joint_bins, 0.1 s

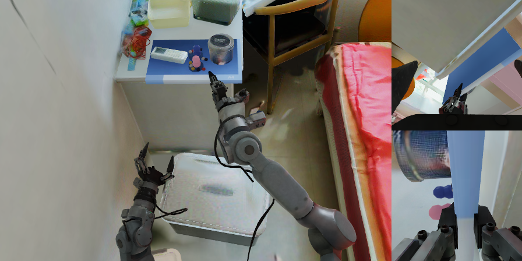R joints 10 81 -17 81 130 27 39, 768 86 817, 93 37 0, 0 1 -100, 15. L joints 54 -76 -42 -129 -145 -23 -40, 578 251 669, 99 -16 7, 6 68 73, 101. Camera -4 -4 1635, 56 12 -82, 7 -99 -10

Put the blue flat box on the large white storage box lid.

127 125 127 138 126 133 134 1 141 125 126 124 126 138 134 255
